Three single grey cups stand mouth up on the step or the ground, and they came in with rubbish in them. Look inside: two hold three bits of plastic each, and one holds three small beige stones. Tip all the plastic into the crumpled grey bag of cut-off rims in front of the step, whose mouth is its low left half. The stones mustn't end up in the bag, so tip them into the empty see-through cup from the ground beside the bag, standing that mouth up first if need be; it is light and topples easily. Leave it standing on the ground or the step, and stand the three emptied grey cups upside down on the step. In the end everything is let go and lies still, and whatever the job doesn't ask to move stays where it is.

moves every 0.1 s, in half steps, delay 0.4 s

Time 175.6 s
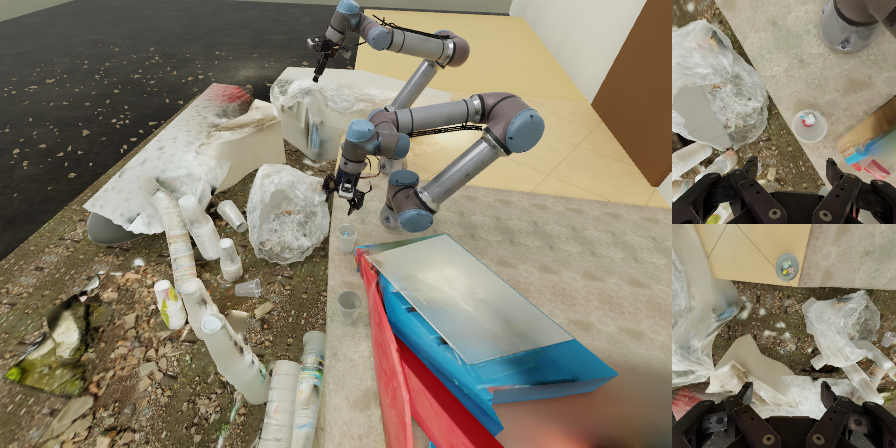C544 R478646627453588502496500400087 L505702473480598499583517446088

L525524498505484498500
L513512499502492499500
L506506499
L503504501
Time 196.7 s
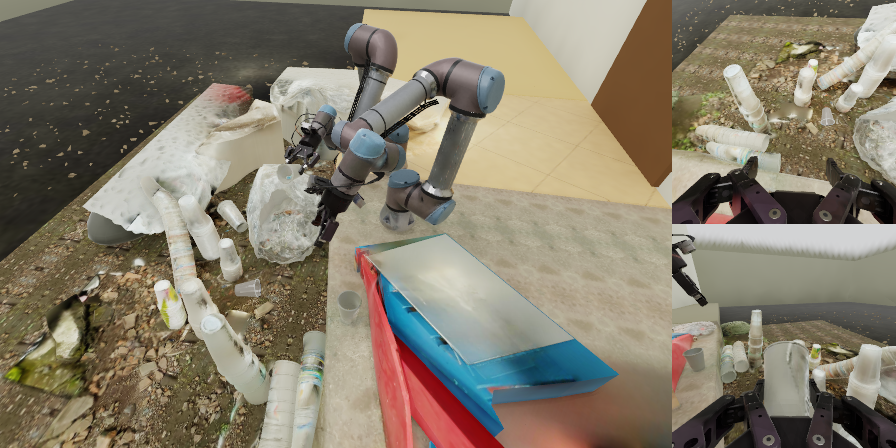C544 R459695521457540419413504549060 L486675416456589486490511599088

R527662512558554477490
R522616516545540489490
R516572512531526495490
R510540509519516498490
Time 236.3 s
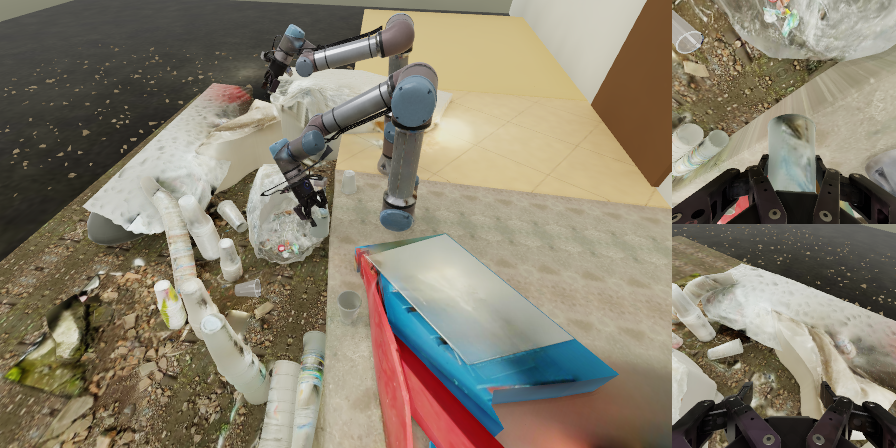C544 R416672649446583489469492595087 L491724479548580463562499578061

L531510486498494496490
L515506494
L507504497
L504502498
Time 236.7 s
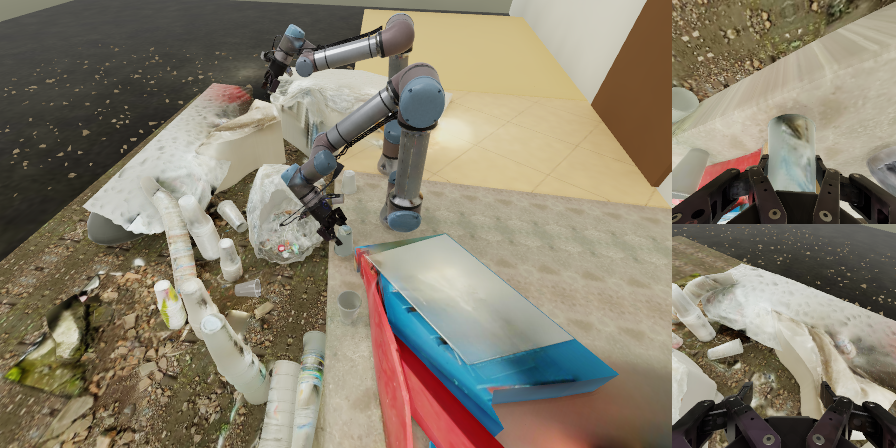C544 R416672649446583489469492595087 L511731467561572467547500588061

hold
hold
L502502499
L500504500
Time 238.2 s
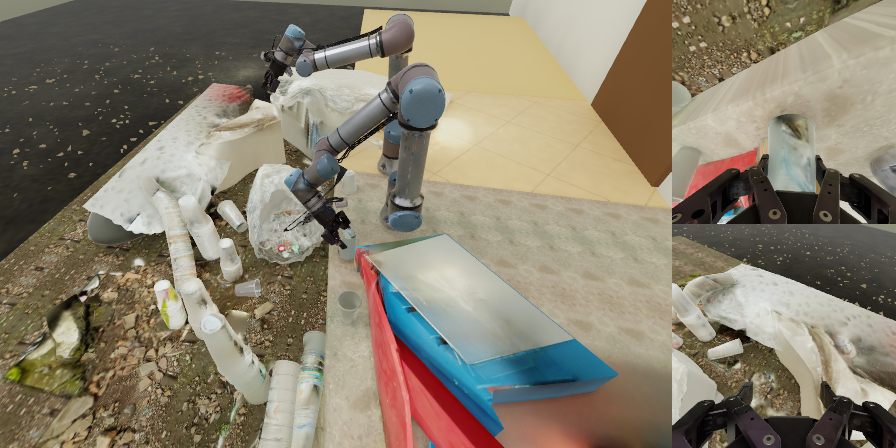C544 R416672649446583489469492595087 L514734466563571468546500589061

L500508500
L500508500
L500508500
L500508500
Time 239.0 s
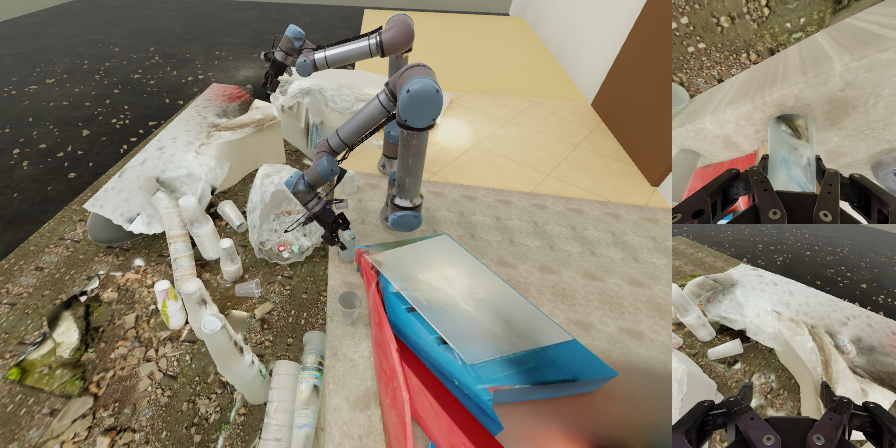C544 R416672649446583489469492595087 L514735466563571468546500589061

L501508502
L501508502
L501508502
L501508502
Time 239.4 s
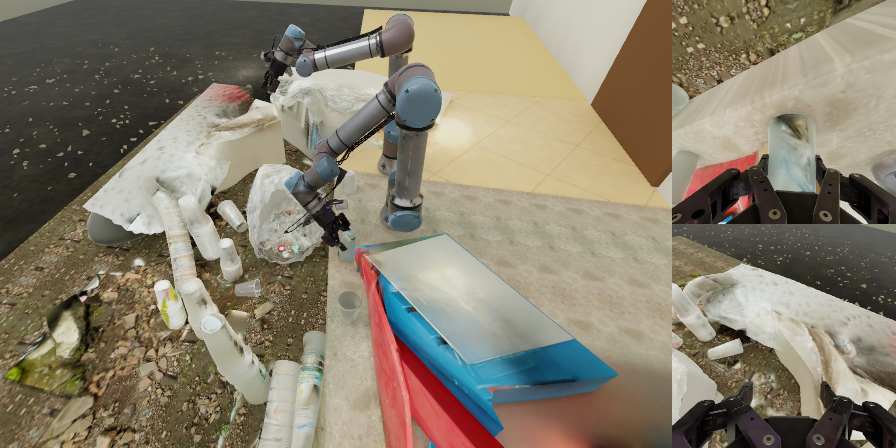C544 R416672649446583489469492595087 L514736466563571468546500589061

L500500500
hold
hold
L500496500
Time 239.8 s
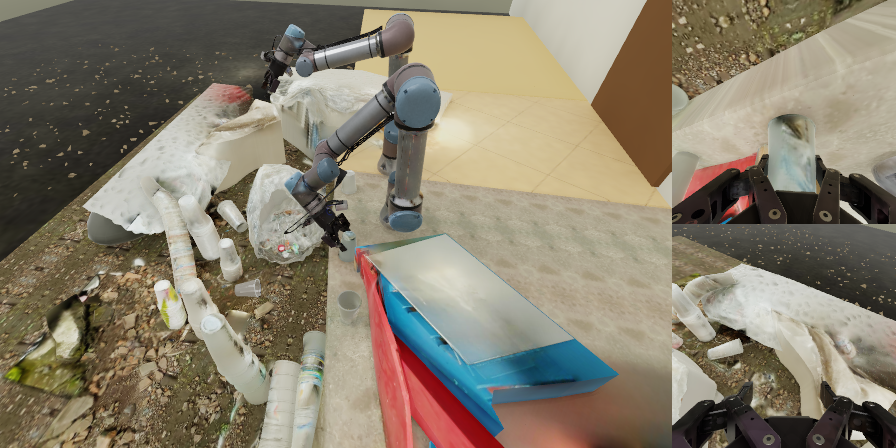C544 R416672649446583489469492595087 L514737466563571468546500589061

L498496501
L498496501
L496496502
L498498501500500500527
L498498501500500500527
L496498502501500502527
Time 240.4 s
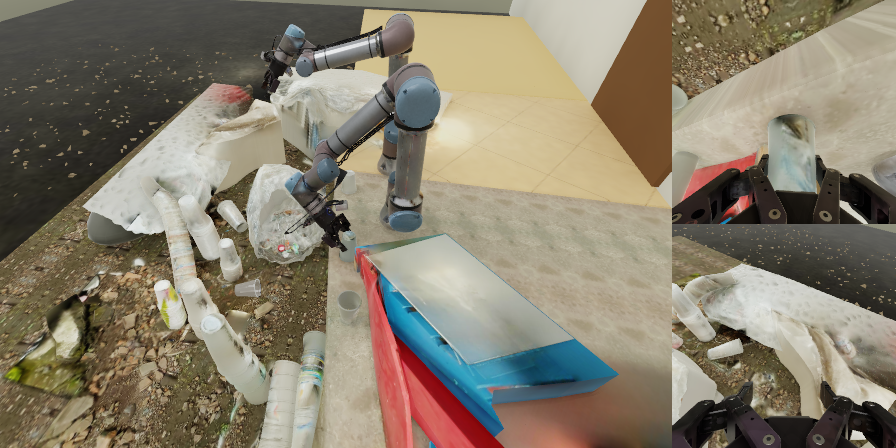C544 R416672649446583489469492595087 L514737466563571468546499589061

L496498502501500502527
L496468502501500502523
L498436501500500500507
L499400503
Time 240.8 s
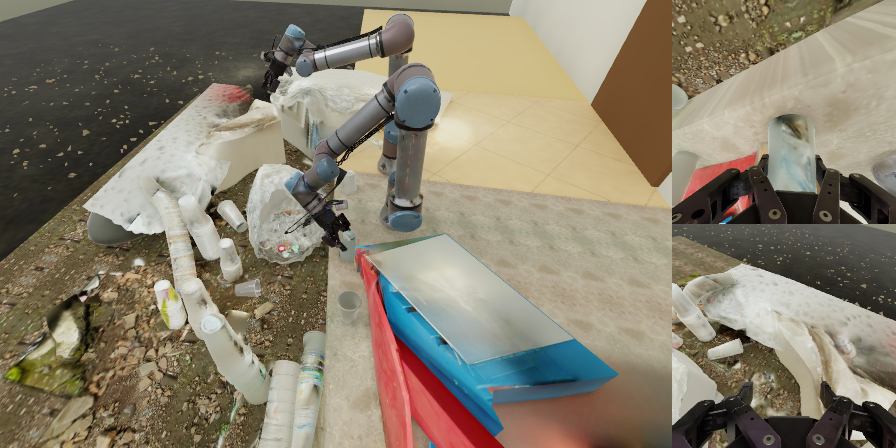C544 R416672649446583489469492595087 L514737466563571468546499589063

L499372503
L501356502
L501346502
L479336498503492516500
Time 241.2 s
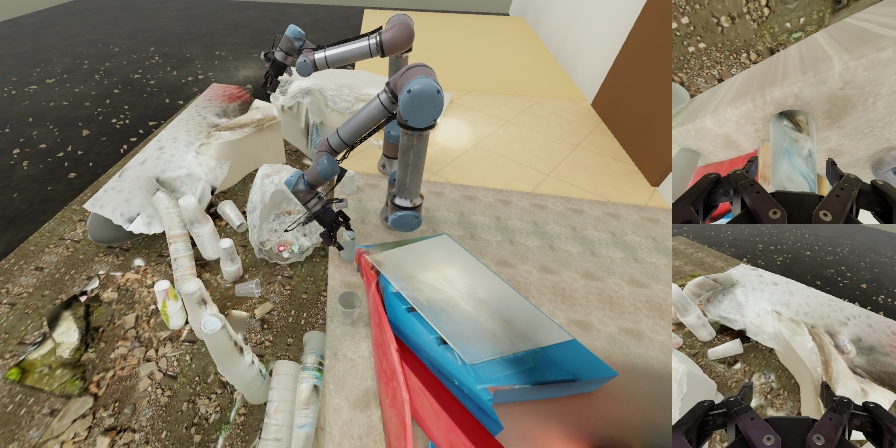C544 R416672649446583489469492595087 L514733466563571468546499589087

L459330496507486530500
L459368496506486528500
L469408498505488522500
L482446499504492514500
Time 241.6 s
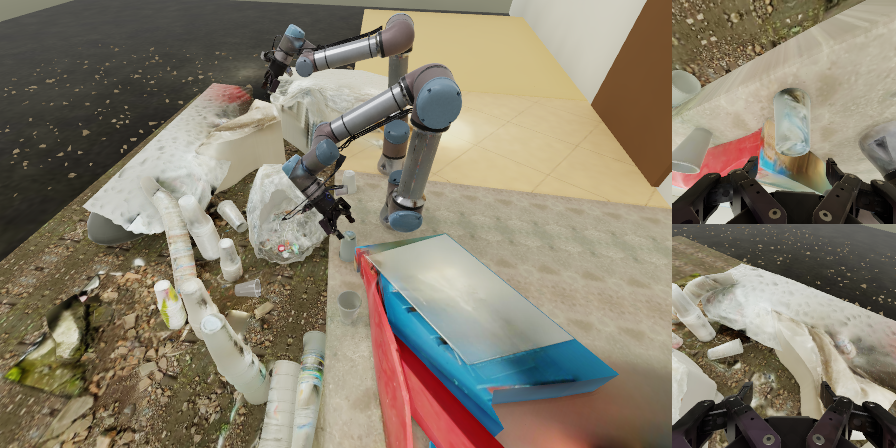C544 R416672649446583489469492595087 L514717466563571468546499589087

L491472500501496508500
L496488500
L496494502
hold
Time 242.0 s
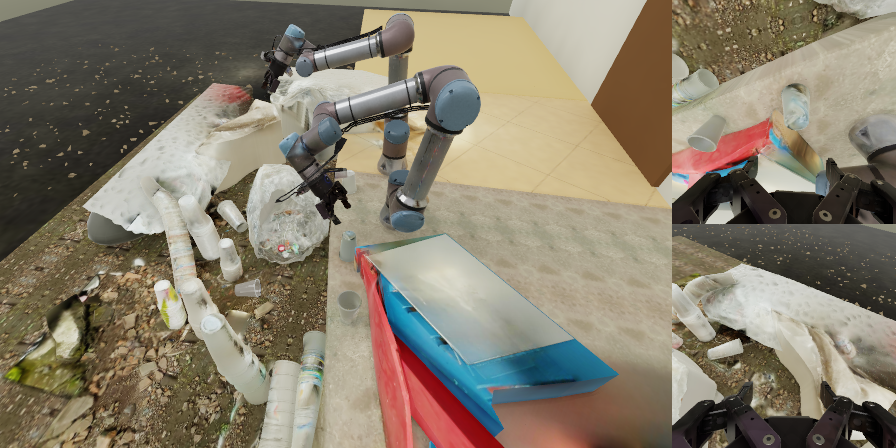C544 R416672649446583489469492595087 L510701465557578473541502591087

hold
hold
hold
L494502501
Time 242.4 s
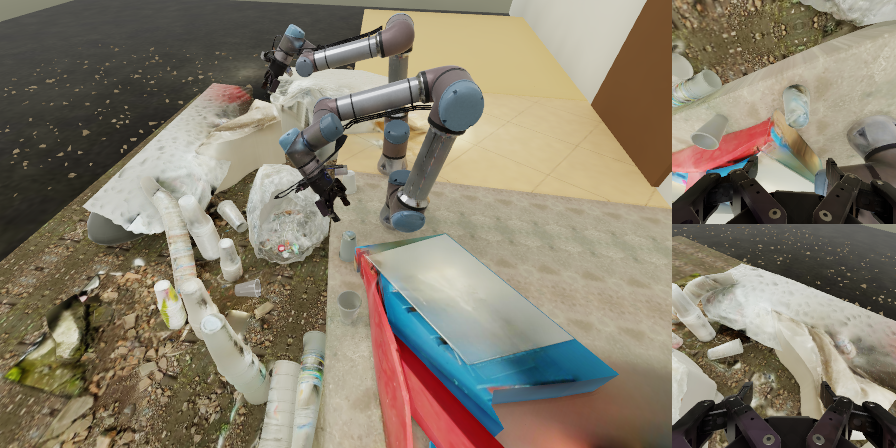C544 R416672649446583489469492595087 L509698465555579474540502592087

L484510503501498502500
L467520504502496505500
L447536504503494512500
L425552504504492518500
L404566505505488522500
L382580504506486528500
L364594503507484532500
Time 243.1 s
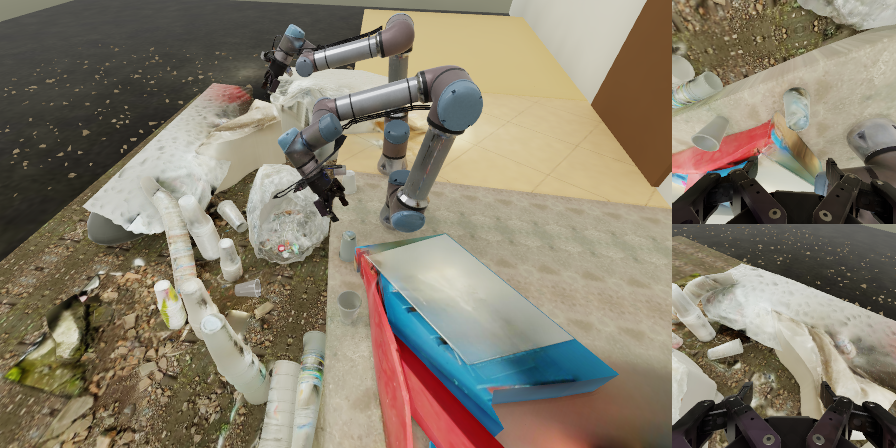C544 R416672649446583489469492595087 L507699466554580475539503592087

L350604501507482536500
L337614497508480538500
L327622495510480542500
L321628489510480543500
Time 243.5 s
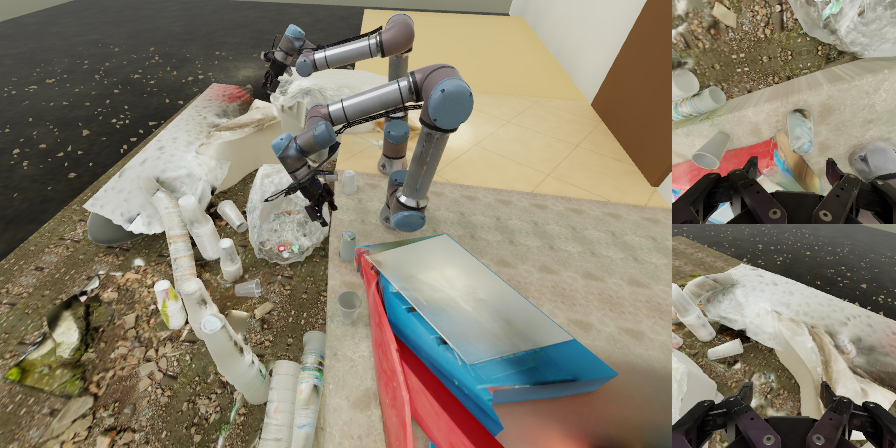C544 R416672649446583489469492595087 L496706466548585478535504594087

L319632486509480546500
L318634480510478548500
L321634476511478550500
L328632471511478550500
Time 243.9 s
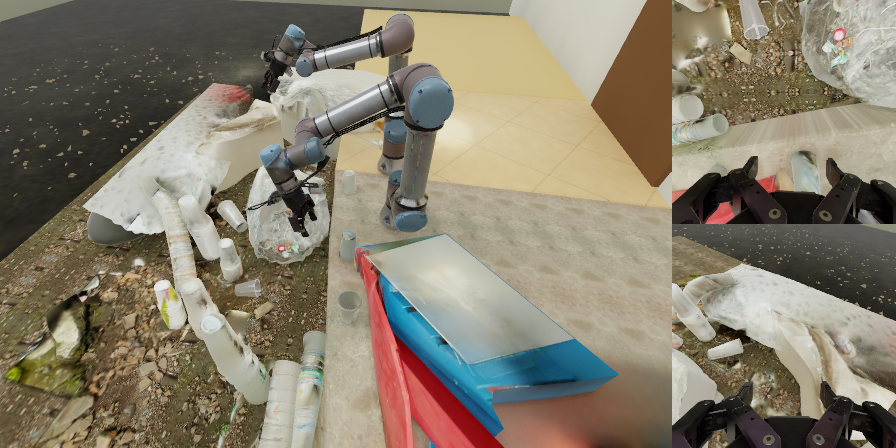C544 R416672649446583489469492595087 L477720467535592485527506596087

L335628468511480550500
L347624465508482549500
L359618464508482549500
L372612462508484547500
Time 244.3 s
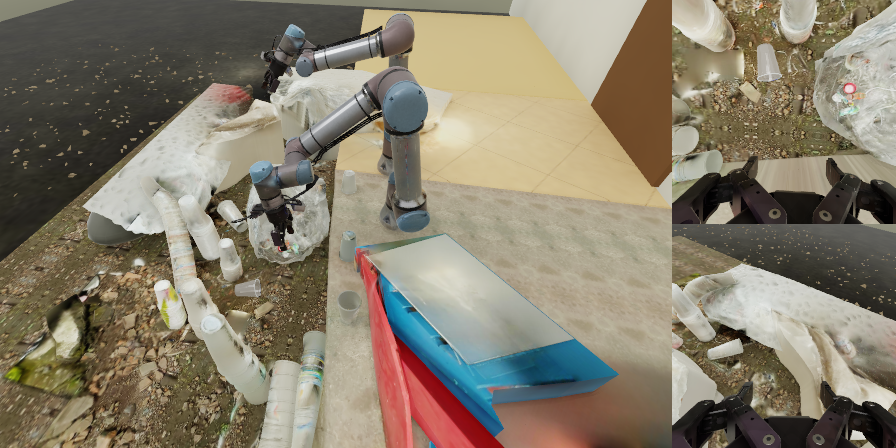C544 R416672649446583489469492595087 L455735465517598491517506598087

L387604462509484544500
L401594463507486541500
L414584464506488539500
L428574466506490534500
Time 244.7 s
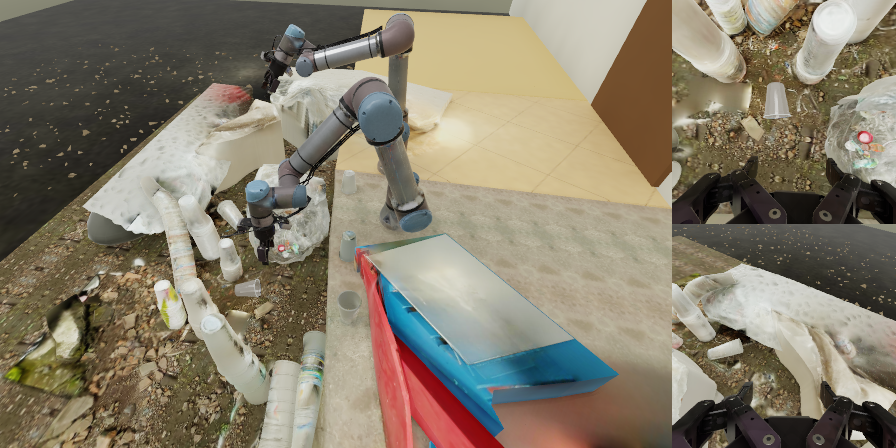C544 R416672649446583489469492595087 L436750461497600496508505600087

L443564470505492531500
L456554474504492524500
L467542480503494521500
L478532486502496514500
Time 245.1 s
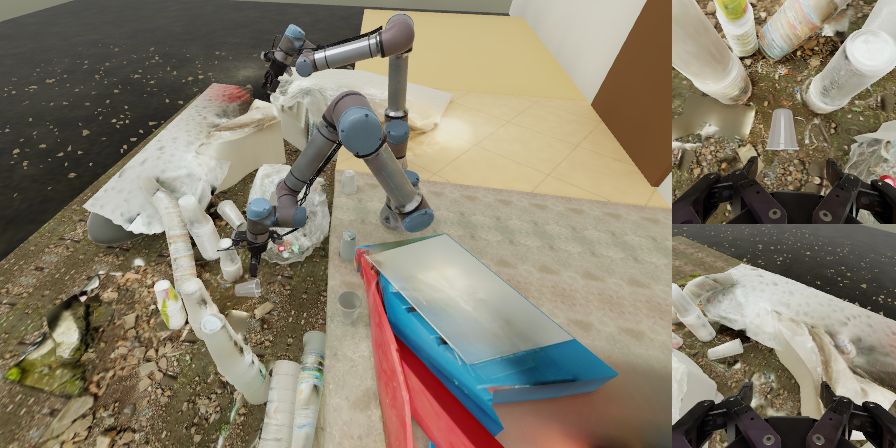C544 R416672649446583489469492595087 L423761457479598498501502600087

L487522490501498508500
L495514493
L498508496
L500506496
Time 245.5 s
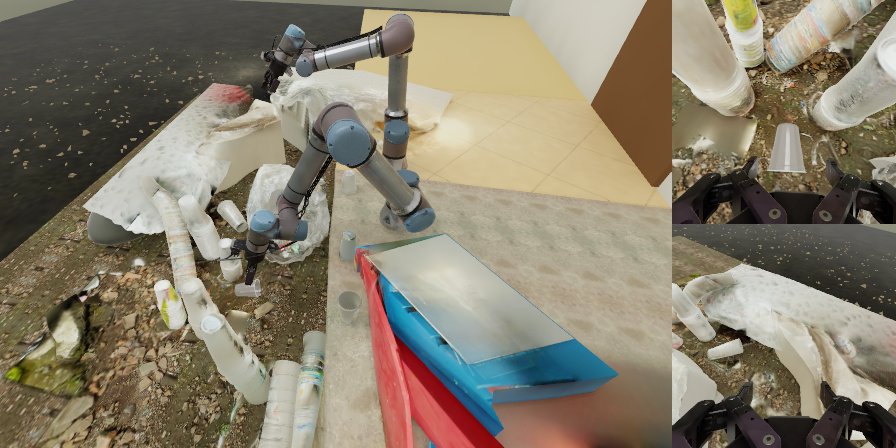C544 R416672649446583489469492595087 L416768454468595499498500600087

L503504497
L503504497
L503504497
L504504498
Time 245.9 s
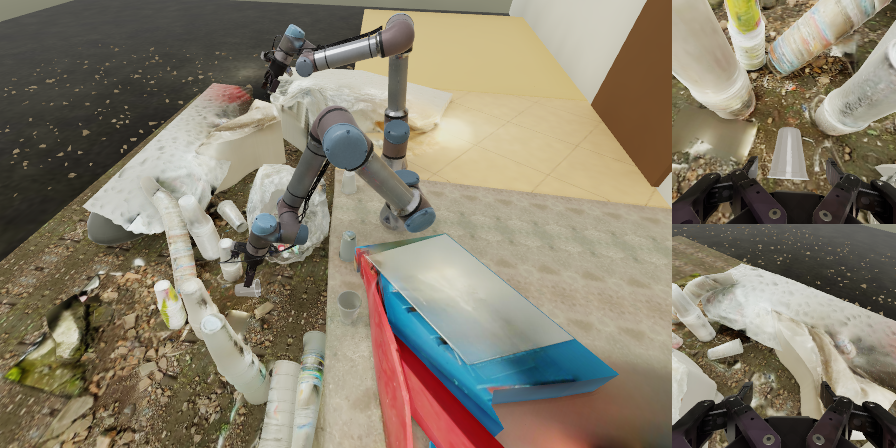C544 R416672649446583489469492595087 L415770453466594499497500600087

L504504498
L502504499
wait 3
L502514499
L503526497
L503536497
L503542497
L501546497
L499548498
L497548499
L497542499
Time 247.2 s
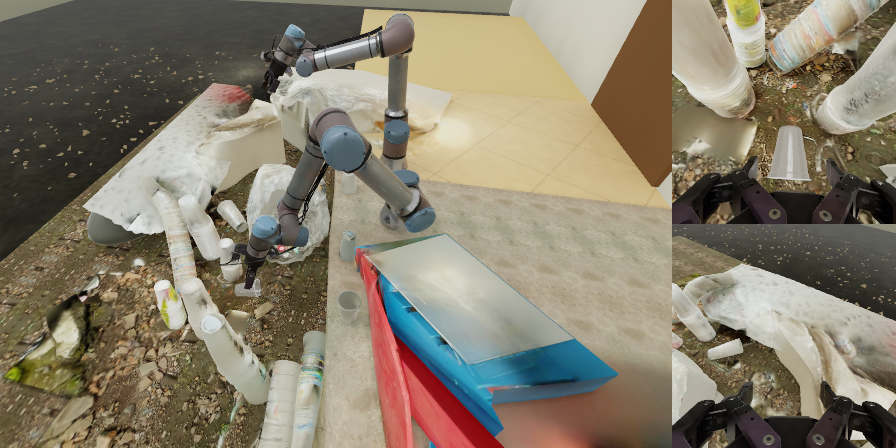C544 R416672649446583489469492595087 L415772453466594499497500600087

L497542499
L497542499
L498546501
L498548501
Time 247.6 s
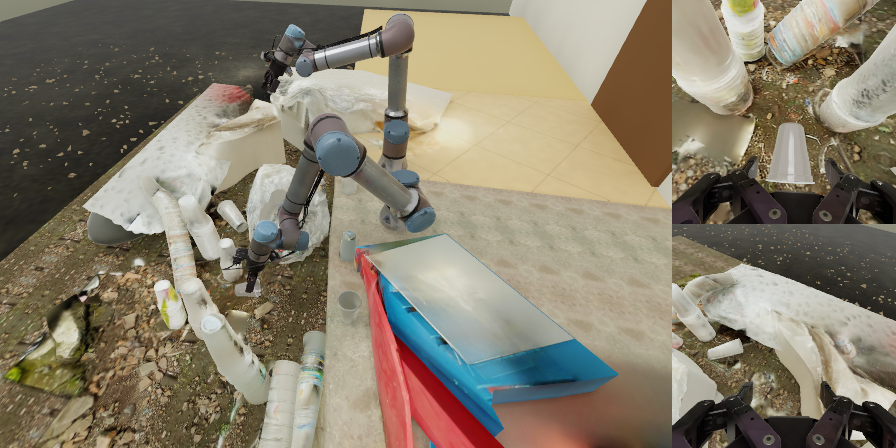C544 R416672649446583489469492595087 L415778452466594499497500600087

L498540501
L498530501500500500460
L498518501500500500460
L498510501500500500460
